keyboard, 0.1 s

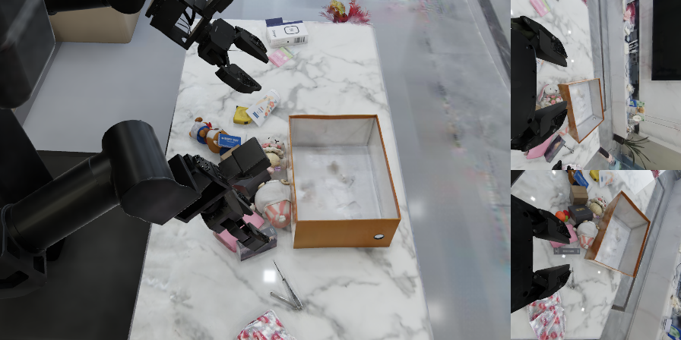R 1 782 455, 48 85 21, 41 0 -91, 52. L 26 691 774, 80 58 -16, -18 -2 -98, 82. Camera 911, 0 80 60, 100 0 0

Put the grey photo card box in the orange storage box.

R> f1 w1 x2
